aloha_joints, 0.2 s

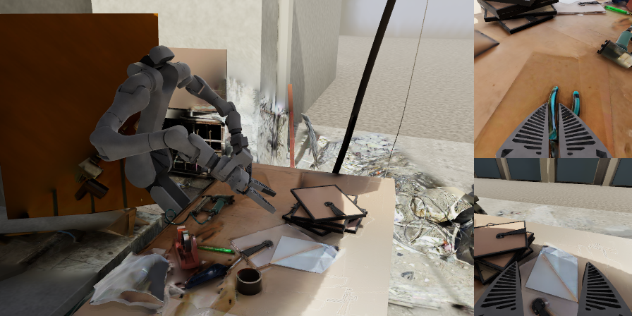R joints -77 -64 12 -111 65 -48 2, 631 -374 208, 79 21 -57, 26 -97 1, 120. L joints 122 67 -19 -133 -39 33 -19, 341 200 23, 41 -49 -77, -76 -64 0, 16. Camera 972 -1663 854, -32 88 -34, 94 34 0
[2.136, 1.166, -0.326, -2.317, -0.683, 0.583, -0.337, 0.13, -1.339, -1.112, 0.216, -1.930, 1.137, -0.837, 0.038, 1.00]

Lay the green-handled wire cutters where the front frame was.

[2.135, 1.166, -0.325, -2.316, -0.682, 0.580, -0.338, 0.00, -1.339, -1.112, 0.216, -1.930, 1.137, -0.837, 0.038, 0.99]
